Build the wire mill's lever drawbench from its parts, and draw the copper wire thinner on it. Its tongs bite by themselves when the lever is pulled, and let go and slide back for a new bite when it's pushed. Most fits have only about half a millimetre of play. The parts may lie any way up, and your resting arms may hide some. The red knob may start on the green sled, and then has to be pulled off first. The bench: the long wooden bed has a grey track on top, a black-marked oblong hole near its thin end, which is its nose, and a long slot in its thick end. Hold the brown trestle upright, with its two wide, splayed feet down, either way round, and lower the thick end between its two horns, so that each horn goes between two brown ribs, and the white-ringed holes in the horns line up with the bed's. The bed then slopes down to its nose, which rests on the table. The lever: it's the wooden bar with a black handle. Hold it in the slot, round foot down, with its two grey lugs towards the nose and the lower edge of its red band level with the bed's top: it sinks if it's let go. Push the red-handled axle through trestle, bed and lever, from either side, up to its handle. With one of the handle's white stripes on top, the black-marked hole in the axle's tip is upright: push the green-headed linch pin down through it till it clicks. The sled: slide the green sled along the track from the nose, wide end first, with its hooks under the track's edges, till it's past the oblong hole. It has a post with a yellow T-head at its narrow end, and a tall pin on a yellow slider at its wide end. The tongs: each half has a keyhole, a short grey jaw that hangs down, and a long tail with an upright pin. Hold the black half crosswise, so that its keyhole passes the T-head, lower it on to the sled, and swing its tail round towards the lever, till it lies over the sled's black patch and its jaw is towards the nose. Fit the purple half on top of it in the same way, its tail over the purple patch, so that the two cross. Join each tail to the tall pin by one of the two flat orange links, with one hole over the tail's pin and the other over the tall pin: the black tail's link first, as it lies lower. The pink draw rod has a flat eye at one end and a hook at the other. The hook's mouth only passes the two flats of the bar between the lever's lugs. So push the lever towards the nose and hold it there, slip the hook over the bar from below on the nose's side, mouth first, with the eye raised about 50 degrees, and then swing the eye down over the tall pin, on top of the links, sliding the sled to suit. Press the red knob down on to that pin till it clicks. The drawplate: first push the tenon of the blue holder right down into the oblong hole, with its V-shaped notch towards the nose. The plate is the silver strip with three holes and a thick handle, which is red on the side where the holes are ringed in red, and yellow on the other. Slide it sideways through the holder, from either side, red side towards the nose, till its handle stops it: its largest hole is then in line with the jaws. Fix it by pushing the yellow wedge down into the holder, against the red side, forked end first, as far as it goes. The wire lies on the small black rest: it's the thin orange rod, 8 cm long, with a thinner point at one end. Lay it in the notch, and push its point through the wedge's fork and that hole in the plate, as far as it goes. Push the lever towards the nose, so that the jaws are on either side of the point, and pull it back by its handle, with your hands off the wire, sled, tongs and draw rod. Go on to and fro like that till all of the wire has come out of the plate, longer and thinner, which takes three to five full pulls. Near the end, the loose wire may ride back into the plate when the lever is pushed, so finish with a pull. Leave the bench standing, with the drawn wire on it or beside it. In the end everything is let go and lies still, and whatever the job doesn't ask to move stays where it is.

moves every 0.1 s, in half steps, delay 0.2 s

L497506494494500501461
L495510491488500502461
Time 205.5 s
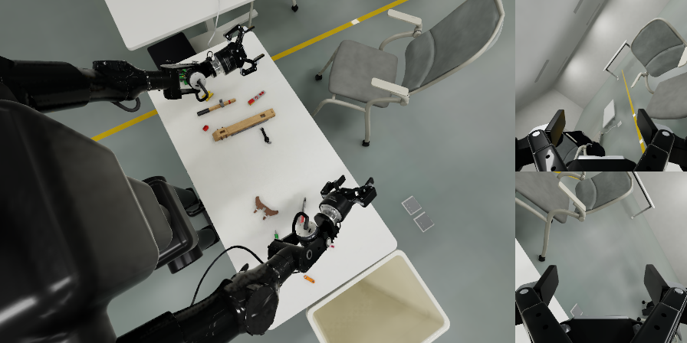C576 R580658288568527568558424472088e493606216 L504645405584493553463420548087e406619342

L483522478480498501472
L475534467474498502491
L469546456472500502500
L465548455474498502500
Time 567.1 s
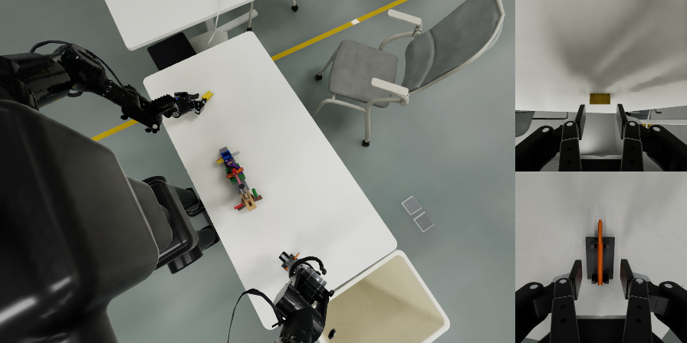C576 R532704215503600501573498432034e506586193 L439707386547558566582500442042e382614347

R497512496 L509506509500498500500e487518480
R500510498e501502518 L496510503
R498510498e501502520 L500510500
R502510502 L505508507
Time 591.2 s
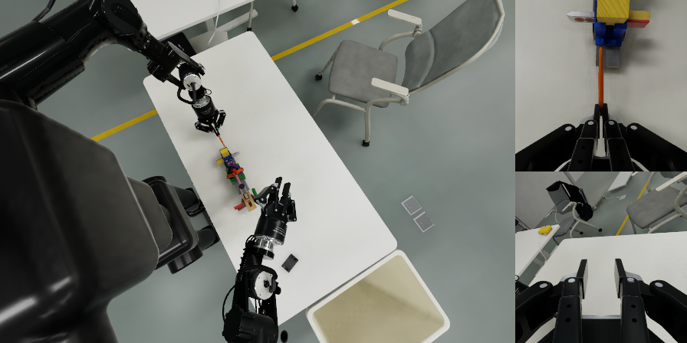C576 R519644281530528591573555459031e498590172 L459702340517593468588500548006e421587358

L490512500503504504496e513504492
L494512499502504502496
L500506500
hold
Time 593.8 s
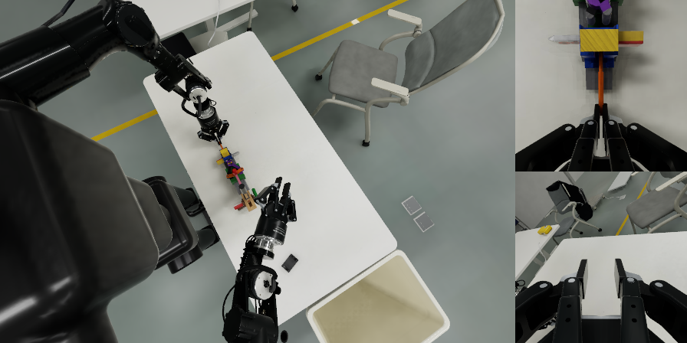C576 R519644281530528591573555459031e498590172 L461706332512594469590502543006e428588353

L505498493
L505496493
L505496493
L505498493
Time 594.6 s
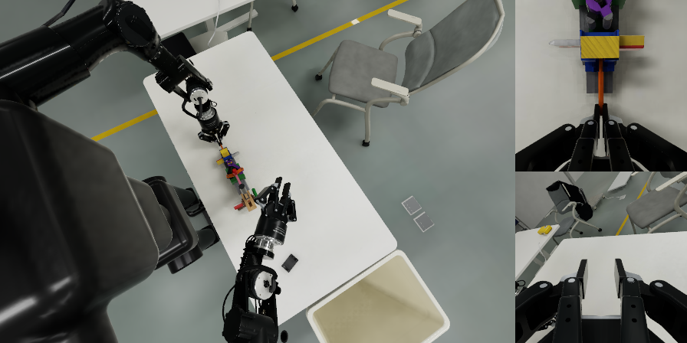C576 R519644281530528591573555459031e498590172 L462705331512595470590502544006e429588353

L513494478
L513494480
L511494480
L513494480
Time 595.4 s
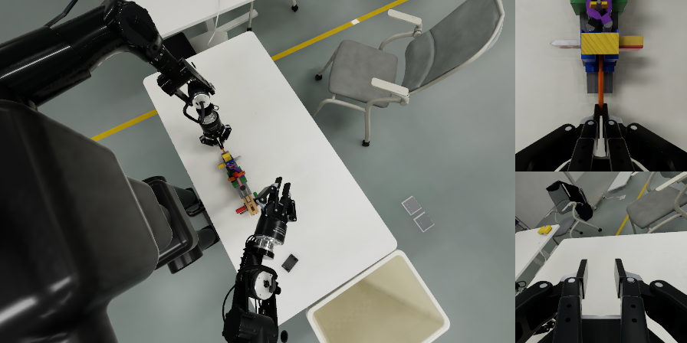C576 R519644281530528591573555459031e498590172 L464704326512595470590502544006e431588352

L505496491
L507498491
L505498493
L505498495
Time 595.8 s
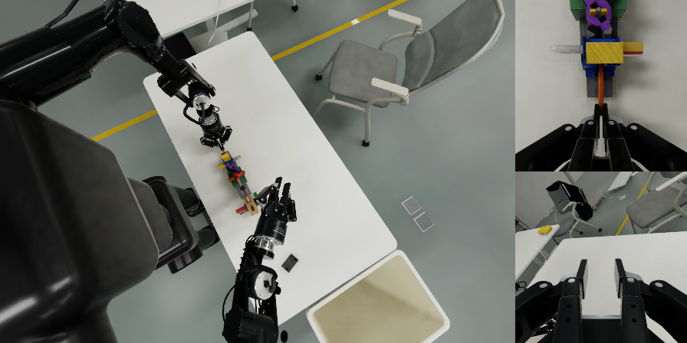C576 R519644281530528591573555459031e498590172 L464704325512595470590502544006e431588352

L504498497
L502498498
hold
hold
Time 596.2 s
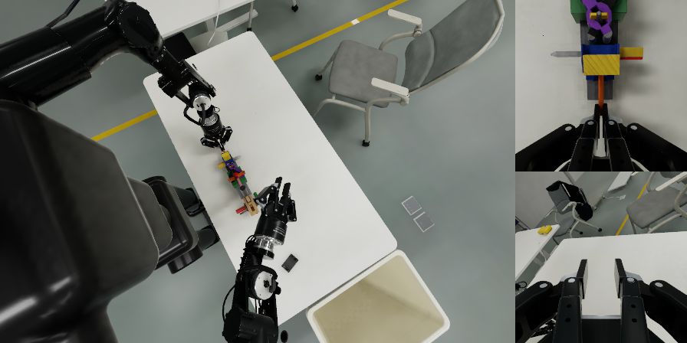C576 R519644281530528591573555459031e498590172 L465704324512594469590502544006e431588352

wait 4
L500500500502500502496
hold
L502500500504500501496
L500502500
L501500496
L501500496
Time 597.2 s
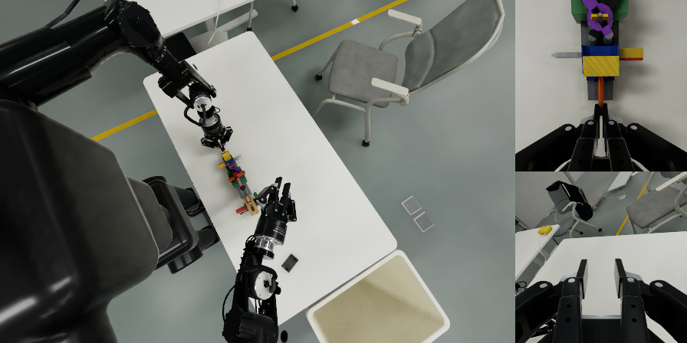C576 R519644281530528591573555459031e498590172 L465704324512595471590502544006e432587351

L503500495
L503500495
L503498495
L503498495
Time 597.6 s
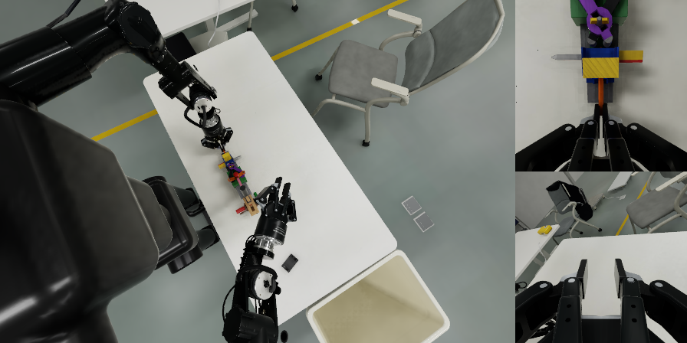C576 R519644281530528591573555459031e498590172 L465704323512595471590502544006e432587351

L503500495
hold
hold
hold
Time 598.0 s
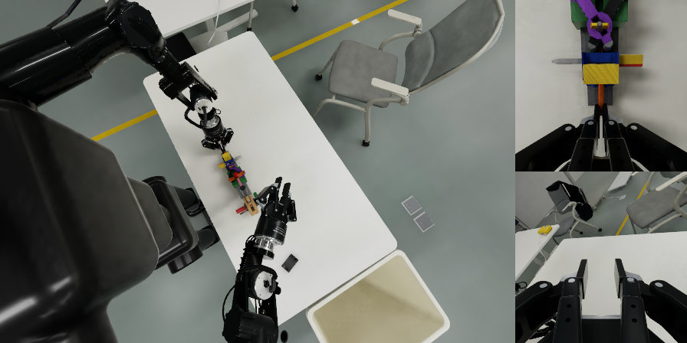C576 R519644281530528591573555459031e498590172 L466704323512595471590502544006e433587351

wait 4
L502500498
hold
L503500495
L503500493
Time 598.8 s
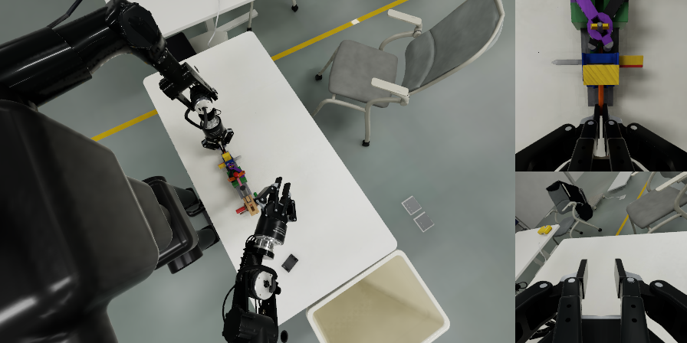C576 R519644281530528591573555459031e498590172 L466704322512595472590502544006e433587351

L503500493
L503500493
L503498493
L503498493
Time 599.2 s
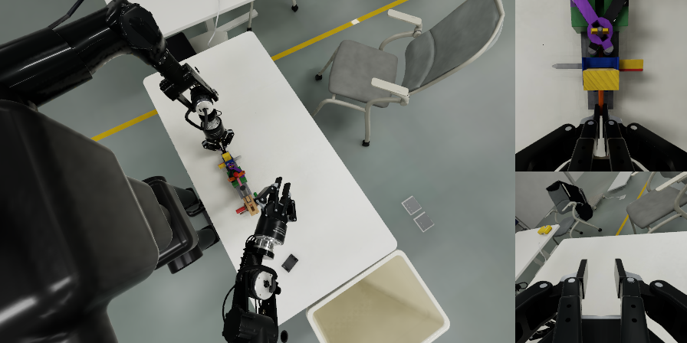C576 R519644281530528591573555459031e498590172 L466704321512595472590502544006e433587350

L503498495
L503500495
L501500496
hold
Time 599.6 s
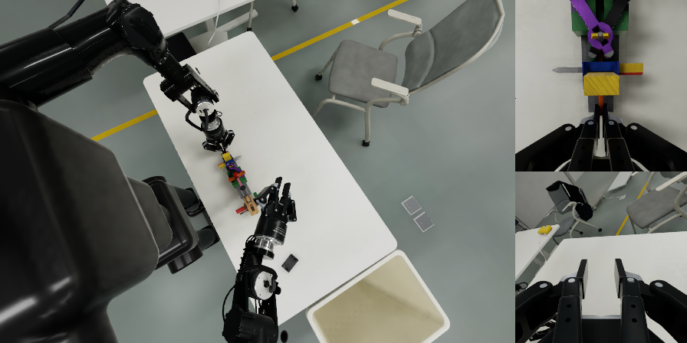C576 R519644281530528591573555459031e498590172 L467704320512595472590502544006e434587350

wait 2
L502500498
L501500496
L501498496
L503498495
L503500495
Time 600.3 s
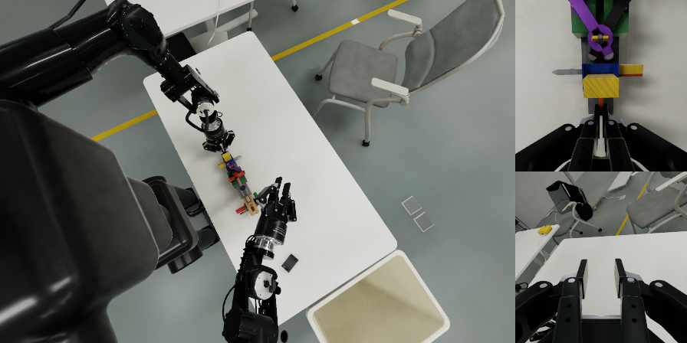C576 R519644281530528591573555459031e498590172 L467704320511595472590502544006e434587350

L501500496
L500500500
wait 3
R498500500493498497500 L500500500500500500514
R496502499489496494500 L500500500500500500512
R492500499482494491500 L500500500500500500509
R490502498478494489500
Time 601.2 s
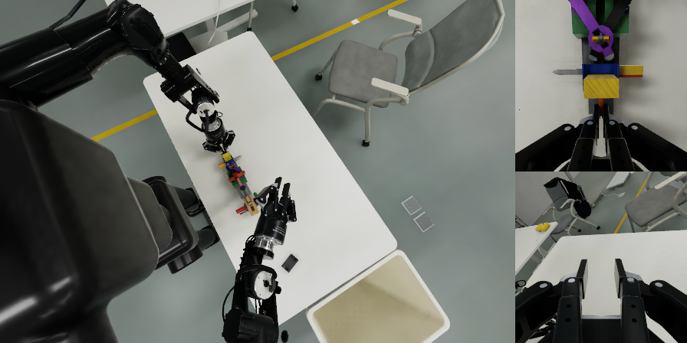C576 R519645281529531590574553458031e498589172 L467704320512595472590502544011e434587350

R483498496476490487500 L497484507
R477502495472488486500 L494466511
R475500496472488486500 L490448526
R471500496474488488500 L485440537
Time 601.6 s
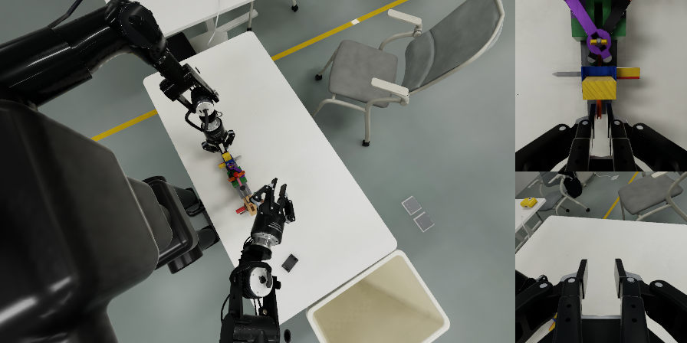C576 R516646280528542586579542455031e500585172 L467703320511595471590502544016e434587350

R481498497482492491500 L491454532
R480500499485492492500 L489456536
R475504496478488491500 L480452541
R471502498483488492500 L482456543
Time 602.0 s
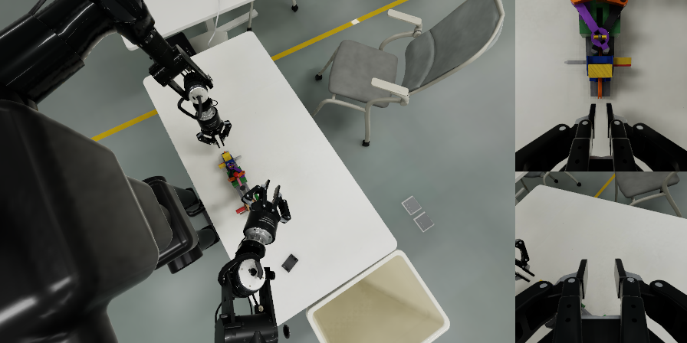C576 R511647279526555579585526454031e502581174 L465693324512595471590502544016e430577355

R469502499481488493500 L483456545
R463508495474484492500 L477452548
R474500502485488494500 L485468537
R472502502485486494500 L489472532
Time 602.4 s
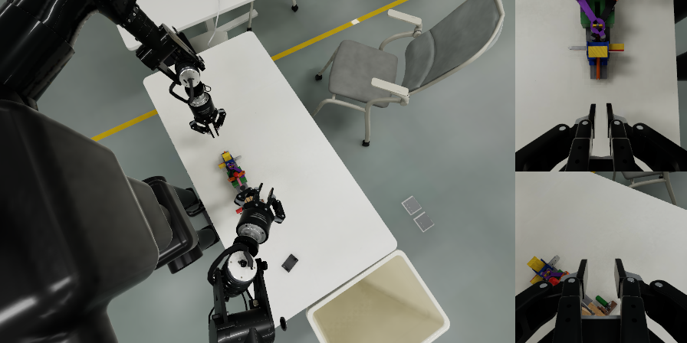C576 R506649277523567570590512458031e504578177 L460683333511595471590503543016e424568358

R465510495475482494500 L481468535
R457510498473480492500 L480466543
R460510502473478492500 L483470537
R460514502473476494500 L486476528
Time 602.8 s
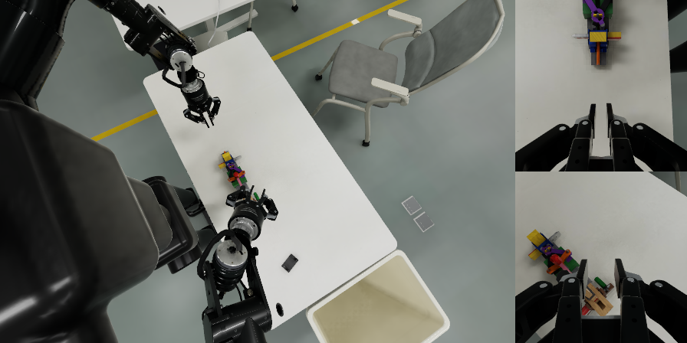C576 R500651275520577561594502467031e507577183 L457676340511595471590503544016e418562360

R468514503475478494500 L489482522e497478496
R481508505485486496500e512468551 L494490513e509482493
R487506508487486496500 L501494508
R486512504484484498500 L501496504
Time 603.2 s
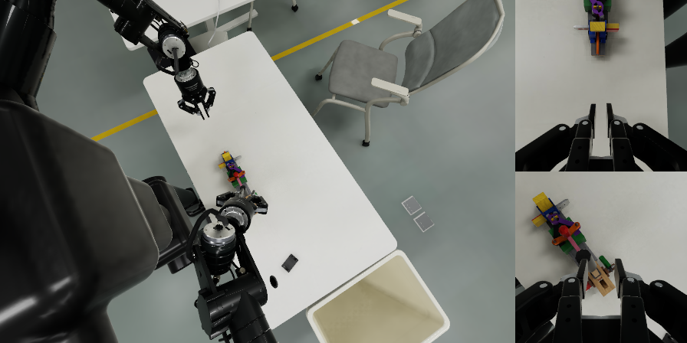C576 R493654274515586548598493481031e509574194 L454672345511595471590503544016e415558361

R484512504486484498500e502468552 L499496504
R491506505492492499500e501462544 L499498504
R497504507491492497500 Le513492494
R497510505490490498500 Le517490491
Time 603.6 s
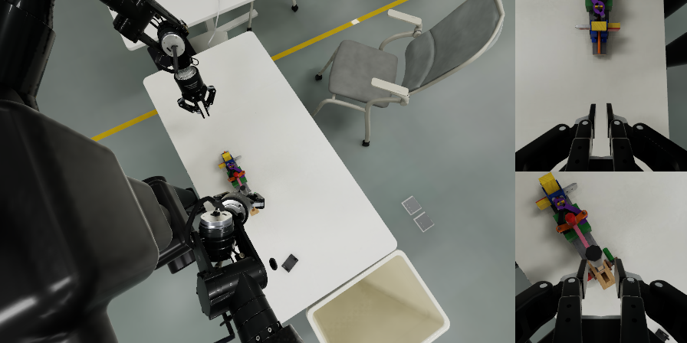C576 R490657274512591540599491491031e510569202 L454672345512595472590502544016e416557360

R493512505488488500500
R491512505488488500500e491464550
R495510505492492499500e489458550
R501500508498494498500
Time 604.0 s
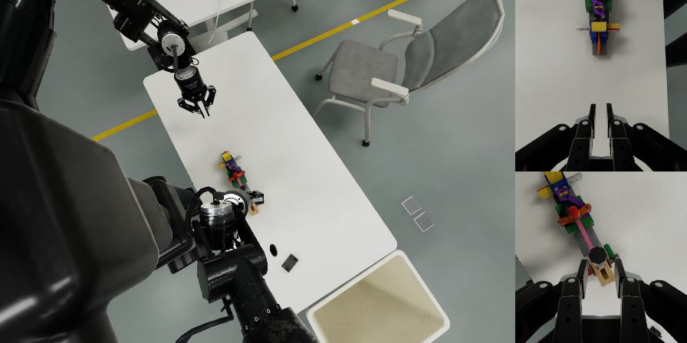C576 R489659275510594534599490499031e510565208 L454671345512595471590502544016e417556359

R501500504
hold
hold
hold
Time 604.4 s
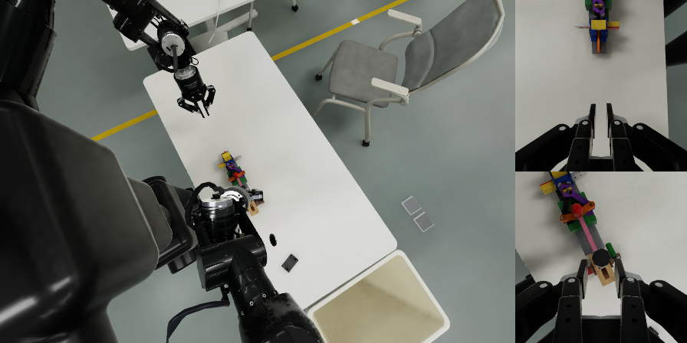C576 R489659275509594532599489502031e509561214 L454672346511595472590502544016e418556359

hold
R498506502
R498510502
R496514503e492486527
R497514505e489478536
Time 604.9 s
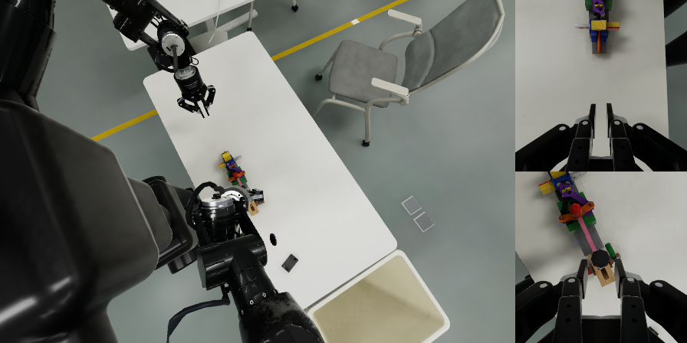C576 R489660276509594532599489502031e509561214 L454672346511595472590502544016e418556359

R501510508
R501510508
R499512506
R499514504e492494526
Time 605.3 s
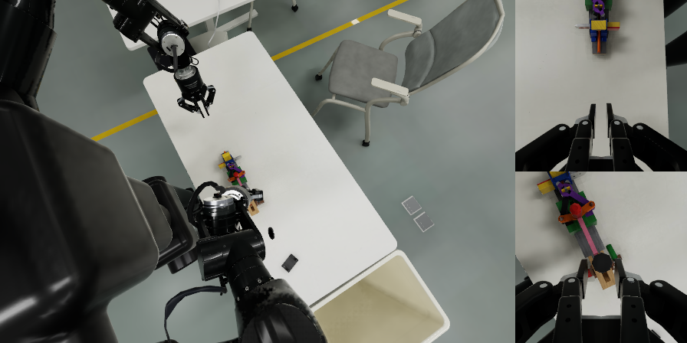C576 R489663276509594532599489502031e507559219 L454672346511595472590502544016e418556359

R498510502e490486526
R501506506
R501508506
R498508502
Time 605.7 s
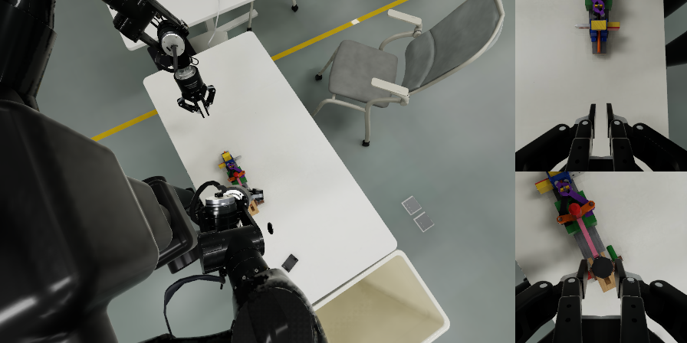C576 R489665277509594532599490502031e506558222 L454672346511595472590502544016e418556359

R498504500e500508500 Le500498500
R498504502
R503506504
R502504502
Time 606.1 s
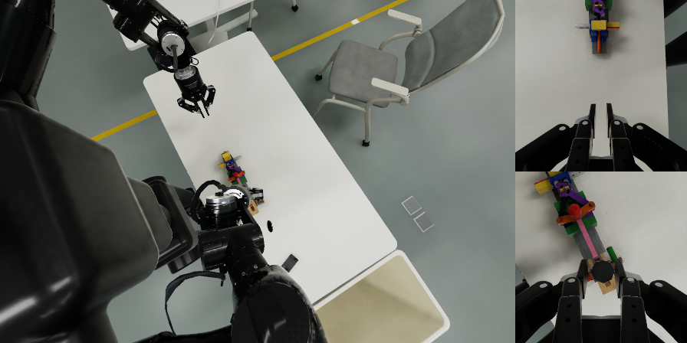C576 R489666277509594532599490502031e506559223 L454672346511595472590502544016e418556359

hold
hold
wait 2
R498500500498500498476
R498500500498500498476
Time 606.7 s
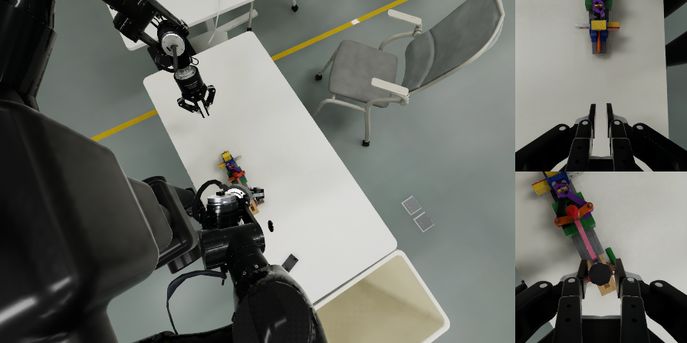C576 R490667278509594532599489502031e506560223 L454672346511595472590502544016e418556359

R498500502500500500486
R500498502502500500488
R500498502500500500488
R500500500500500500488
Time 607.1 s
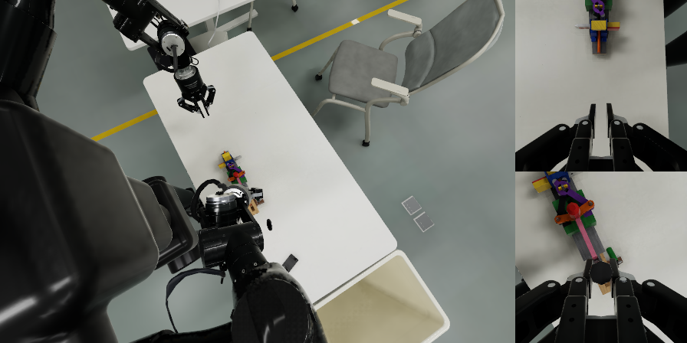C576 R489667277510595531599489502020e506560223 L454672346511595472590502544016e418556359

hold
hold
hold
hold
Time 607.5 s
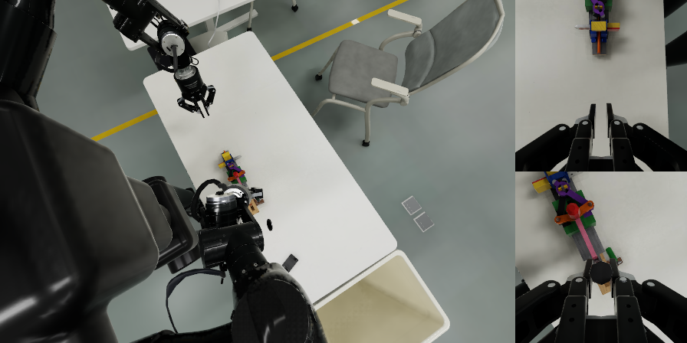C576 R489667278510595531599489502020e506560223 L454672346511595472590502544016e418556359

hold
Re509520480
Re514542461
Re515554451
Re512554456
hold
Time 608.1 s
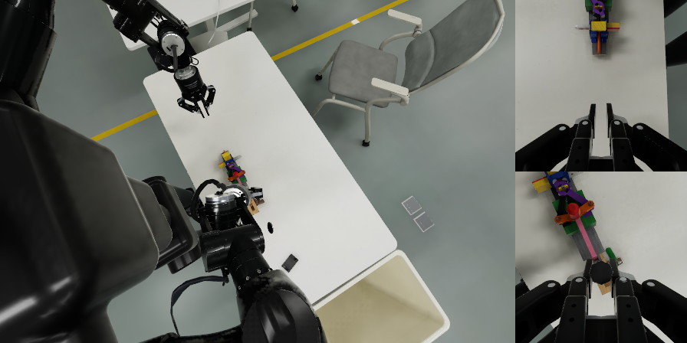C576 R489667278510594531599489503020e507564219 L454672346511595472590502544016e418556359

R504500499
R506498499
R504498499
R504500499
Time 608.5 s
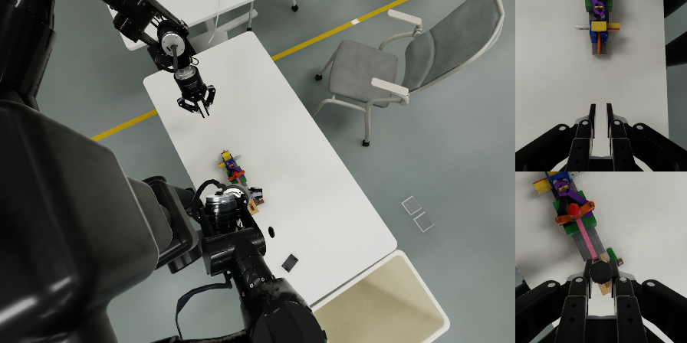C576 R489667278509594532599489502020e508568216 L454672346511595472590502544016e418556359

R504500499
R504498499
hold
hold
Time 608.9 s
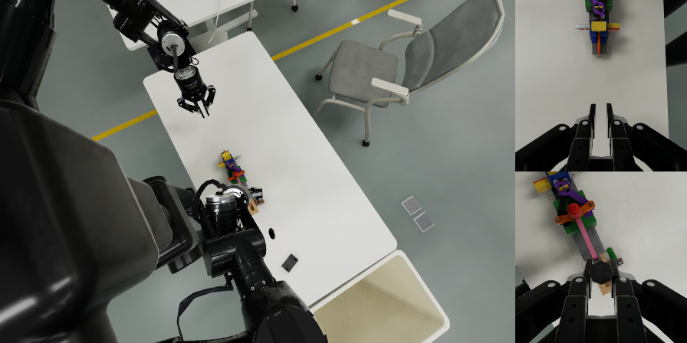C576 R489667278509594531599489502020e509570215 L454672346511595472590502544016e418556359

hold
R499500506497500496490
R496502511493500495490
R496504511493500497490e488476544
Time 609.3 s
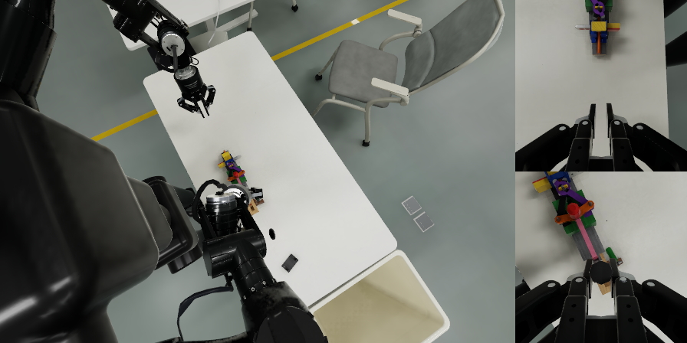C576 R489667278509595531599489502020e509570214 L454672346511595472590502544016e418556359

R499504504496500499490e488468542
R503498495502498500490
R508496489507500503490
R513496480511502506490
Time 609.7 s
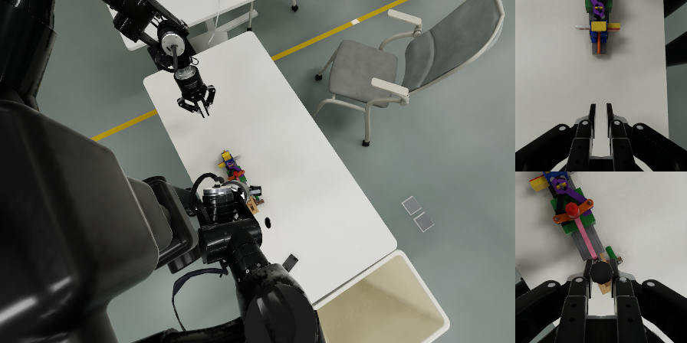C576 R489667279511595528599488502020e507567220 L454672346511595472590502544016e418556359

R514496474515502508490e510476458
R516496469518502509490e508478448
R517496467518502509490
R519498465520504511490
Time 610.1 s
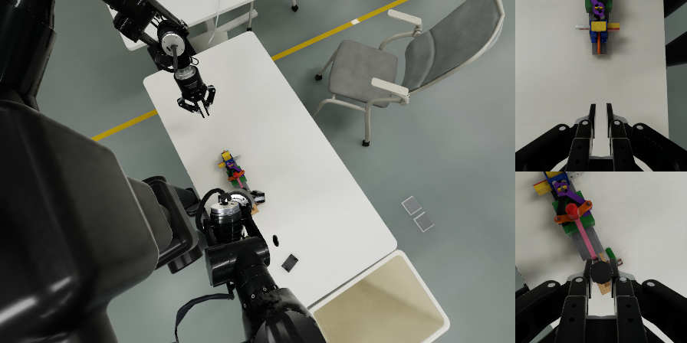C576 R490666276507592537600492502020e509564213 L454672346511595472590502544016e418556359

R521500463522504511490
R522502460522504513490
R520504461522502515490
R520508459524502515490
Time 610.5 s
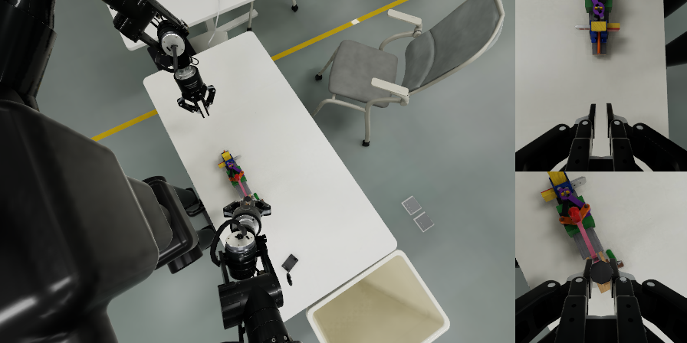C576 R493665270500586552600500501020e510564199 L454672346511595472590502544016e418556359

R520510459524504515490
R520510461524504515490
R519512463524502513490
R515514465524502513490
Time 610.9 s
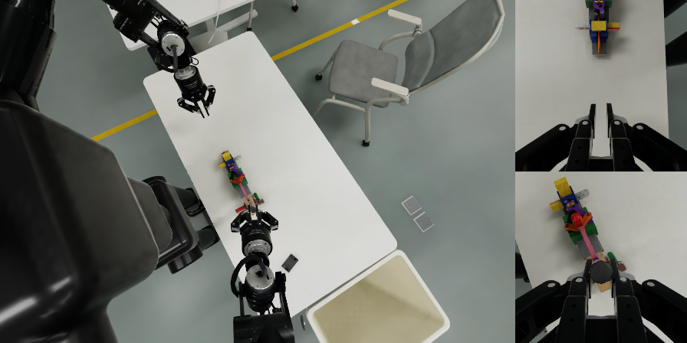C576 R496666263491574567600510502020e508567186 L454672346511595472590502544016e418556359

R514516470522502513490
R509512478513500508490
R506510483509500507490
R506508487511500506490
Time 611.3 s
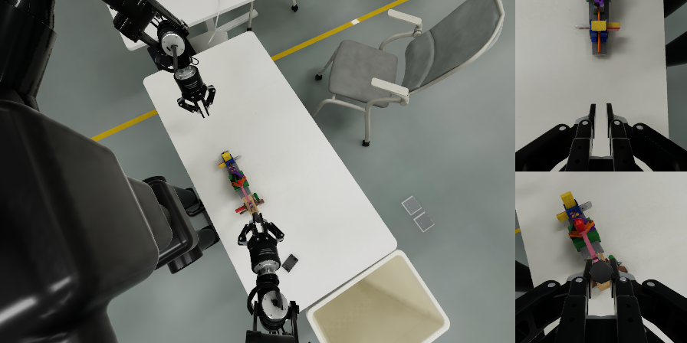C576 R499667258486561578598518504020e506573180 L454672346511595472590502544016e418556359

R504510487511500506490
R503508491507500503490
R503506491507500503490
R507506491507500503490
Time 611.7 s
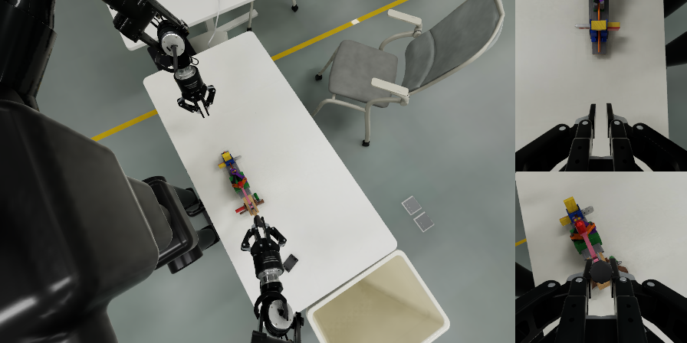C576 R500668255484554582598521505020e505576179 L454672346511595472590502544016e418556359

R508508489507500505490
R505504493
R502504498
hold
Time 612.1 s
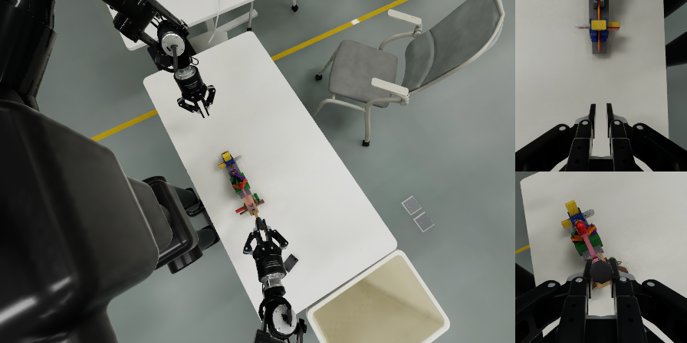C576 R502669253482550585597523507020e504580178 L454672346511595472590502544016e418556359

hold
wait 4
R499492508493500495490
R498486514484500490490
R495482523480500489490
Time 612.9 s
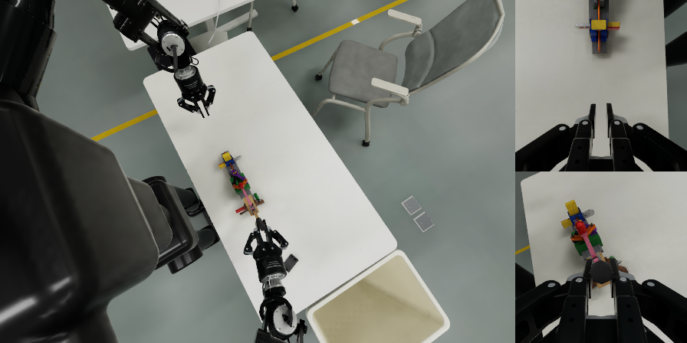C576 R502669253482550585597523507020e505579179 L454672346511595472590502544016e418556359

R490480528482500489490
R487480534480498487490
R486480539478498487490
R480482543476498485490
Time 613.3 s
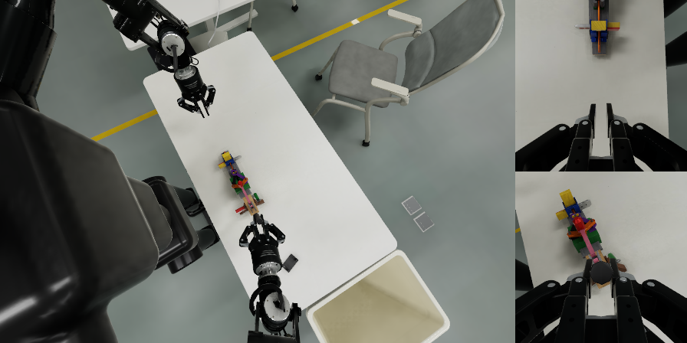C576 R500668257486561578598518504020e506573180 L454672346511595472590502544016e418556359

R476484544473498484490
R473486547471496484490
R471490547471494484490
R473494547473494484490
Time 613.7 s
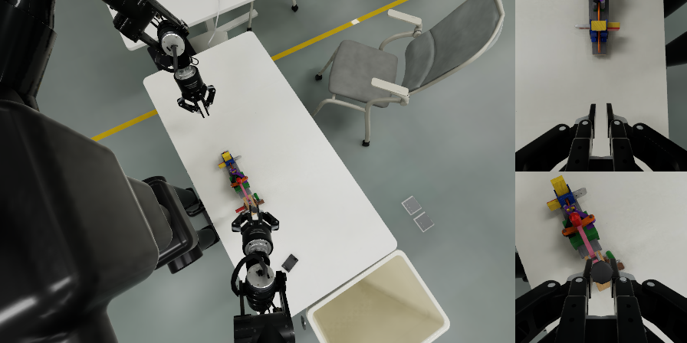C576 R497666264493576564600508501020e509566187 L454672346511595472590502544016e418556359

R473498547473496484490
R474500542474496486490
R473502538474494488490
R479504534478496489490
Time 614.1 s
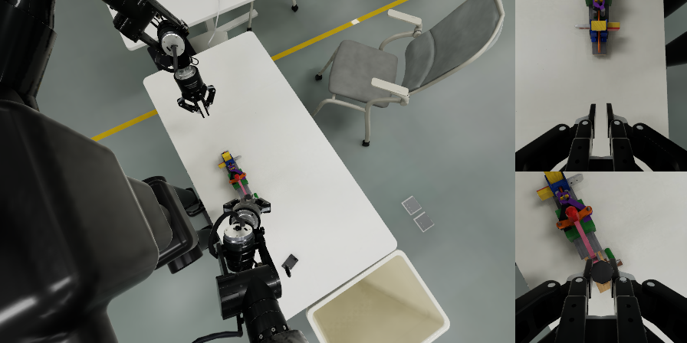C576 R492666273504590544600496500020e510563205 L454672346511595472590502544016e418556359

R480506529480496489490
R489506518487498492490e482496555
R493502509495498497490e493502521 Le500498500
R498502500496500499490
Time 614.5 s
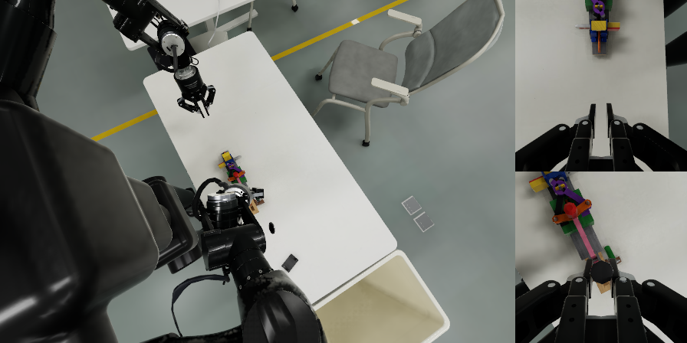C576 R490667278511595529599488502020e507564220 L454672346511595472590502544016e418556359

R503500491502502502490
R506498485509500505490
R511498478513500508490
R512496474513502508490e510482456
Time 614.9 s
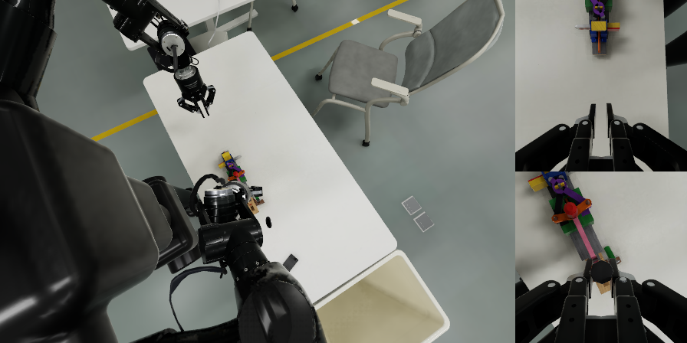C576 R489667278511595529599488502020e507564221 L454672346511595472590502544016e418556359

R513496468516502510490e510482448
R515496463518500509490
R518498461520504511490
R520500461520504513490
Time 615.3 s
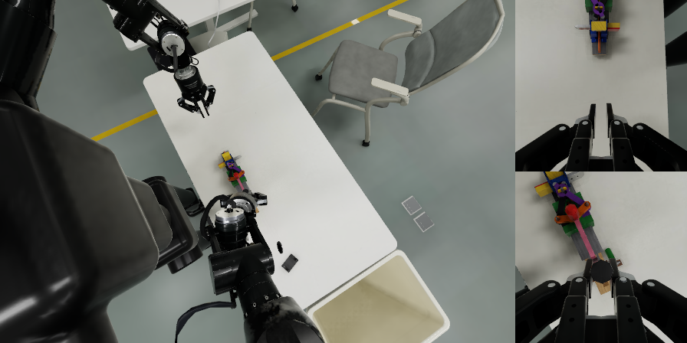C576 R491666274505591541600494502020e509562211 L454672346511595472590502544016e418556359

R520504459522502513490
R518504459524502513490
R518506457524504515490
R518508457522504515490
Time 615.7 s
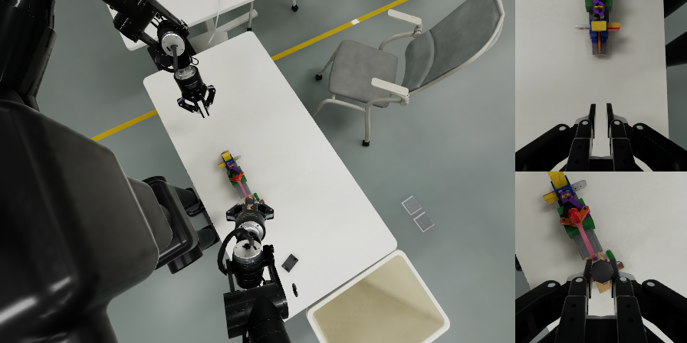C576 R494665268497583556600503502020e510563196 L454672346511595472590502544016e418556359

R518512459524502515490
R518512461524502513490
R515514463524502513490
R511514468522500511490
